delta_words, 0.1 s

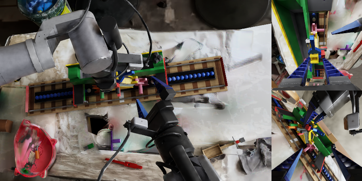R -101 757 212, -49 21 85, 54 -69 48, 103. L -209 745 251, -5 100 2, 9 3 -100, 45. Camera 855, -16 95 27, 99 17 0

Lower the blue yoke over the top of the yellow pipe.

R right 0 tipaway 0 open 1 L left 6 up 28 near 1 tipaway 0 open 1
